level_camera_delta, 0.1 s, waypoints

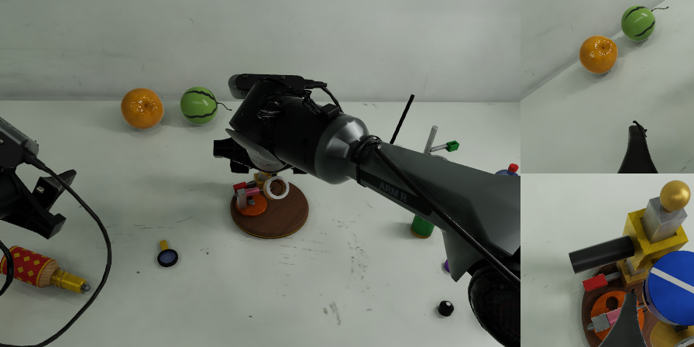R 22 407 479, 6 77 64, 100 -3 -6, 54. L -244 338 382, 23 38 89, 81 43 -39, 49. Camera 527, 1 67 74, 100 -1 0

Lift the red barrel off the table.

R499467505505498504501 L487510510496496523510
